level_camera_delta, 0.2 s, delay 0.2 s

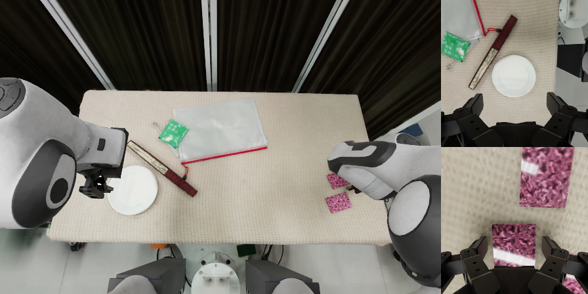R 476 863 214, 1 100 0, 29 -1 -96, 72. L -254 557 155, -1 100 3, -4 3 -100, 85. Camera 874, 1 93 36, 100 -1 0

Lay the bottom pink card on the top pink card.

R500498499500500500491
